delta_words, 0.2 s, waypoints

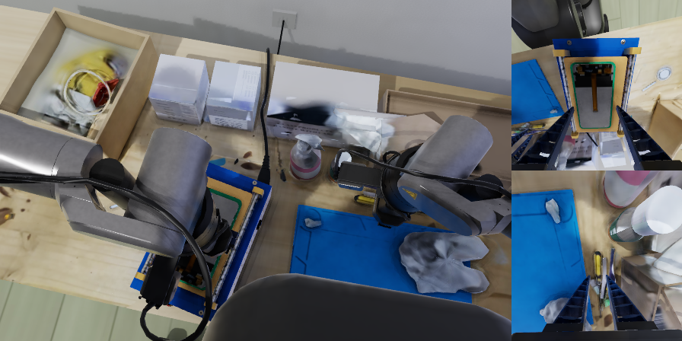R 243 799 208, -1 100 9, 24 -9 97, 29. L -93 698 124, 0 100 0, -93 0 36, 77. Camera 848, 0 95 32, 100 0 0

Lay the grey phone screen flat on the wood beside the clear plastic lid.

R away 1 tipaway 0 close 1 L right 1 down 8 tipaway 0 open 1
